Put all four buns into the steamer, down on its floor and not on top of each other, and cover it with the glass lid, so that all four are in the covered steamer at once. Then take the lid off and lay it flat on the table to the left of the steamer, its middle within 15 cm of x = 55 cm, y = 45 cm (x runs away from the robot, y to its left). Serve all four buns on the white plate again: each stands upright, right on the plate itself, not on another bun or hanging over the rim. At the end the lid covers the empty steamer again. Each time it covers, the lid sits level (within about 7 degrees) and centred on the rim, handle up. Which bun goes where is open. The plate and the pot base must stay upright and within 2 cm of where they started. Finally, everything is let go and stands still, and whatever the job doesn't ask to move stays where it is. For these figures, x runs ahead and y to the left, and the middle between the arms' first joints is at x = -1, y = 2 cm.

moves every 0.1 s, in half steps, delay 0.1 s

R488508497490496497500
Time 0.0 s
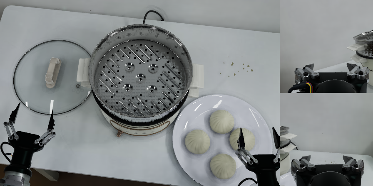C567 R580745327499514599600499501090e567708169 L427738341513507599596526486090e418712180

R476516496479490494500
R453522495465482490500
R439532492454476487500
R429528493450472485500
R429530495448472485500
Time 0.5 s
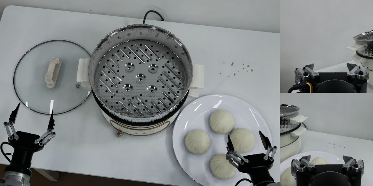C567 R570754325489545589599495514090e578703172 L427738341513507599596526486090e418712180

R428522501450470485500
R428522503450470485500
R432520507452472485500e730338728
R449540489445466475500e706288785
R488542483449472473500e631306756
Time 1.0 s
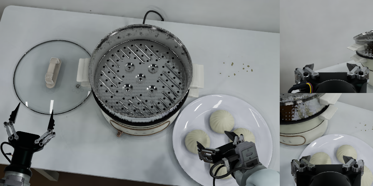C567 R547762324475577559592501538090e606692200 L427738341513507599596526486090e418712180

R514538484453482473500e577324727
R541526490465490475500e547360662
R556516494476498478500e531392605
R559504504488502483500e518426558
R538492514499500490500
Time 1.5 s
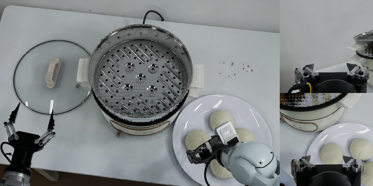C567 R543768321477590537587502548090e620671233 L427738341513507599596526486090e418712180

R511496507
hold
hold
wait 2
R498522500
R492544501
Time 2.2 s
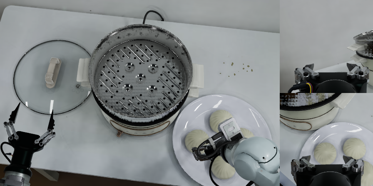C567 R547768323480591537587500548090e621667236 L427738341513507599596526486090e418712180

R484564506
R479570514
R482554516e484514542
R483536510e490500539
R495512511
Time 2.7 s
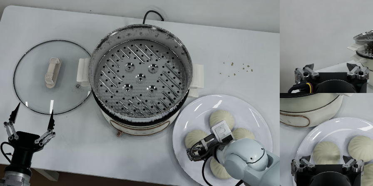C567 R544781325480591536588500548090e618673241 L427738341513507599596526486090e418712180

R499502506
hold
hold
hold
R498500500500502500474
R498500500500500500474
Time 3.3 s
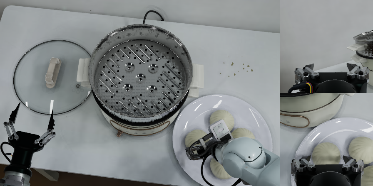C567 R544782326480591537588500548086e617672244 L427738341513507599596526486090e418712180

R496498500500500502481
R498500500500500500495
hold
hold
R500500500500500500506
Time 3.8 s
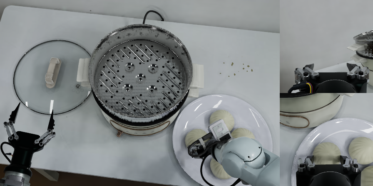C567 R544782326480591537588500548069e617672243 L427738341513507599596526486090e418712180

R500474498
R500450498
R506404503
R512376503504502500500
R515354505504504500500e528404483
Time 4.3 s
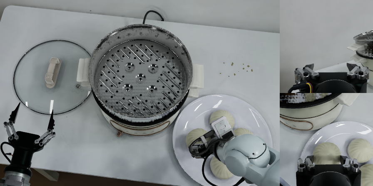C567 R543771324480591535588501548069e619666242 L427738341513507599596526486090e418712180

R516352502e526374495
R514346517506502497500
R507342527508504497500
R476352557508502497500
R450362581506502497500e464388582
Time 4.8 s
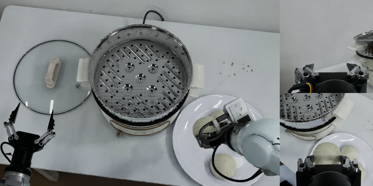C567 R543739324480592535589503545069e622641244 L427738341513507599596526486090e418712180

R425404608508500497500
R411450614506500497500
R401488609
R397504609502498498500e393460634
R396518605e382468625
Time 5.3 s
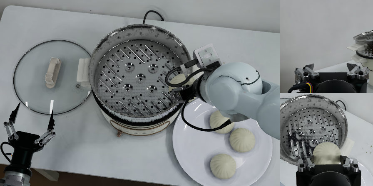C567 R524723349481591537591502542069e607626270 L427738341513507599596526486090e418712180

R398520607502500496500
R398528605
R396536601
R401550593500500500500e373526575
R406564586e372536565
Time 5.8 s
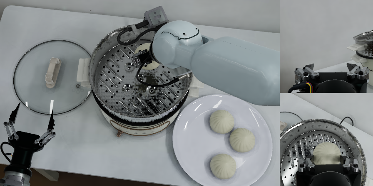C567 R501729375482591538591501541069e580626294 L427738341513507599596526486090e418712180

R441578554
R468586523500500498500
R490568505
R498544500
R500518502500500500521
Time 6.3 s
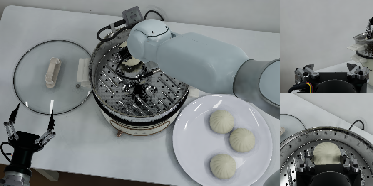C567 R491746385483591538591500541069e563635303 L427738341513507599596526486090e418712180

R502508500500500500521
R500502502502500500516
hold
hold
hold
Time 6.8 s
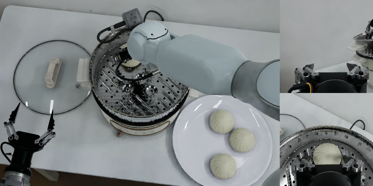C567 R490747385482591539591500541089e563636303 L427738341513507599596526486090e418712180

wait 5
R500474500
R500450500
R517414492
R534396480500498500500
R572410456
R600434438502496502500
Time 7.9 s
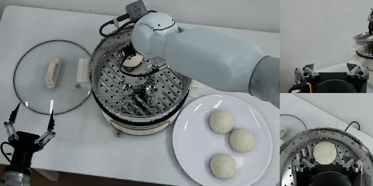C567 R495733380483591537591500542089e571627298 L427738341513507599596526486090e418712180

R621466421e613440422
R628482419500498502500e606448413
R628490417500496500500
R626492417500496500500
R624500417
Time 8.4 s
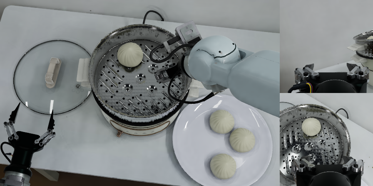C567 R523727361481591537588499547089e596616279 L427738341513507599596526486090e418712180

R624504419500498502500
R624516419e576498382
R625522421500500504500e566502381
R619538426500498502500
R616552432500498502500
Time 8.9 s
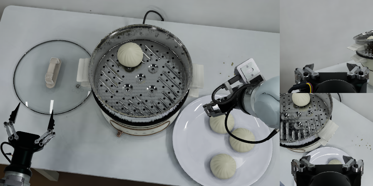C567 R552732340479591536586499552089e615617254 L427738341513507599596526486090e418712180

R593586450
R573610470498500502500e508532497
R537630492e486530564
R509636513496496498500
R488608519496494498500
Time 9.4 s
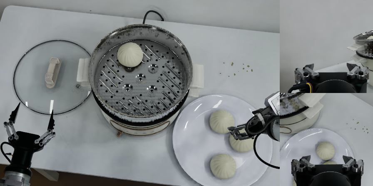C567 R570755334477590537585500553089e620625248 L427738341513507599596526486090e418712180

R484580516496496498500
R487538511
R494514505e499514506
R498500504
R500498504
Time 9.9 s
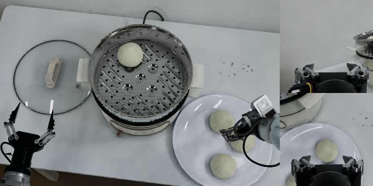C567 R567768337477591535583500556089e615631261 L427738341513507599596526486090e418712180

R502498502
R502498504
R502498504
R500498504
hold
hold
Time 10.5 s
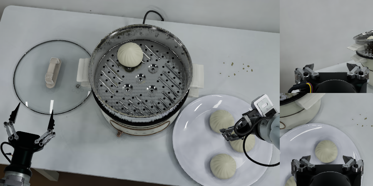C567 R567768337477591535583500555089e615632261 L427738341513507599596526486090e418712180

hold
R495520509
R490540517
R484558520
R480566522
R483554514
R487538507
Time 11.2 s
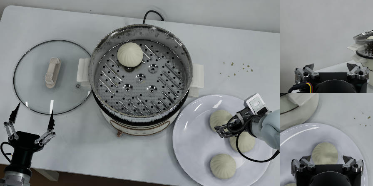C567 R565779342477591536584500555089e611638269 L427738341513507599596526486090e418712180

R492518505
R494506503e502512500
R496502500e504508496
hold
hold
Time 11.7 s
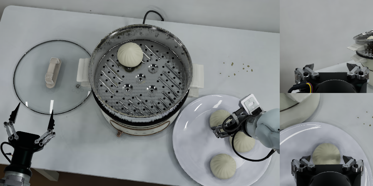C567 R564782343477591535583500555089e609641271 L427738341513507599596526486090e418712180

hold
hold
R500500500500500500475
R500500500500500500475
R500500500500500500482
R500500500500500500494
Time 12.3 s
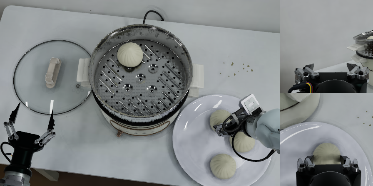C567 R564782343477591535583500555069e609641271 L427738341513507599596526486090e418712180

hold
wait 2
R500476500500500500506
R500452500
R498408504
R498378504502502500500
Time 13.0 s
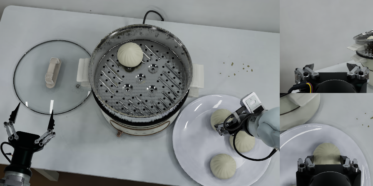C567 R564776342477591534583500555069e611638268 L427738341513507599596526486090e418712180

R489356513502506502500e537446426
R483350514502506502500e533454426
R466348522506506503500
R456352523506506503500
R430368525504504502500
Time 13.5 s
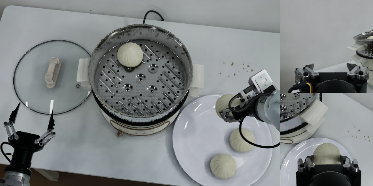C567 R561744342479592534586500551069e617625255 L427738341513507599596526486090e418712180

R411382531504504502500e471438527
R379420534e445436570
R367452538504500498500
R357480533500500498500
R350492529500498498500
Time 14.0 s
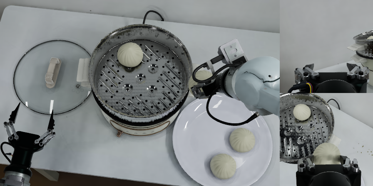C567 R536724351480591538589501545069e607614265 L427738341513507599596526486090e418712180

R352502531500500498500e392478605
R350508529500500498500e383486598
R352520529500500498500
R352530527
R373556521500500500500
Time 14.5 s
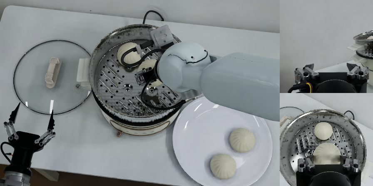C567 R503725359482591538591500542069e583613288 L427738341513507599596526486090e418712180

R393576517500502500500
R438592502
R467592495e477584529
R493570495e501572514
R495546492
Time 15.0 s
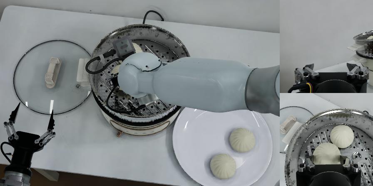C567 R486743363483590539591499541069e567626300 L427738341513507599596526486090e418712180

R498518498498502500521
R496504500500502500521
R494500499500500500516
R494498499
R496498498
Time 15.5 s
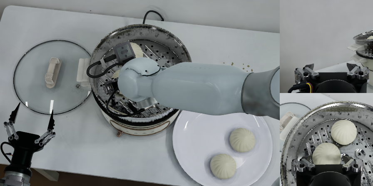C567 R486747363484591539592499540089e567631301 L427738341513507599596526486090e418712180

R496498498
R496498498
hold
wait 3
R500476500
R500452500
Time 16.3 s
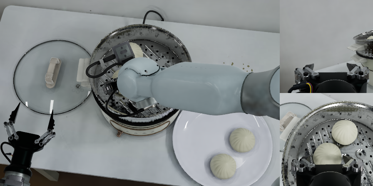C567 R485747362483591538592500540089e568630300 L427738341513507599596526486090e418712180

R520420498502496500500
R541406490502492500500e565450463
R586420477502488502500e602454439
R619442466502486502500
R646470455500486500500
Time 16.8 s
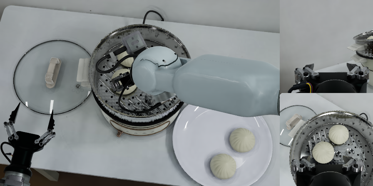C567 R494730357480591536587500549089e580620292 L427738341513507599596526486090e418712180

R646482453500486500500
R648496451500486500500
R646502451500486502500e595486386
R646508449500486502500e583488383
R648508451502486500500
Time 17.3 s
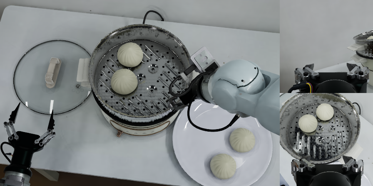C567 R528727344473591532577500564089e606617268 L427738341513507599596526486090e418712180

R644512449500488500500
R642516449498488500500
R640522452500488502500
R640528456502486502500e532520404
R636544454500486502500e524524423
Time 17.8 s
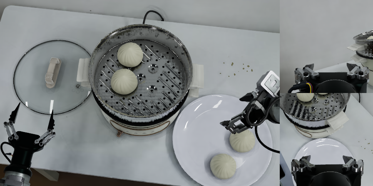C567 R561732331468591527564500577089e620620242 L427738341513507599596526486090e418712180

R632552456500486500500
R613580462500488500500
R593602468500488500500
R546626475496484498500
R509636489494484497500
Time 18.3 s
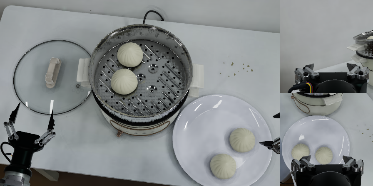C567 R586749324463590524552498585089e623626235 L427738341513507599596526486090e418712180

R482608498494484497500e479538589
R478582498496488496500e484540562
R484542500
R495518494
hold
